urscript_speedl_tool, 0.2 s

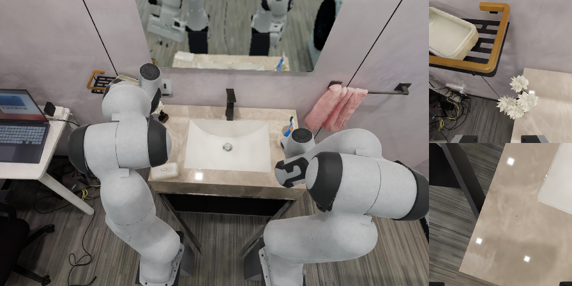R 348 992 479, 17 98 5, -32 1 95, 74. L -300 846 765, -25 89 39, 96 20 18, 28. Camera 1136, -1 85 52, 100 1 0

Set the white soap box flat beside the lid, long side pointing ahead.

speedl(in_tool([0.000, 0.000, 0.000, 0.00, 0.00, 0.00]), a=5) # right
rq_move(13) # right
speedl(in_tool([0.102, -0.106, 0.020, -0.36, -0.14, 0.52]), a=5) # left
rq_move(156) # left
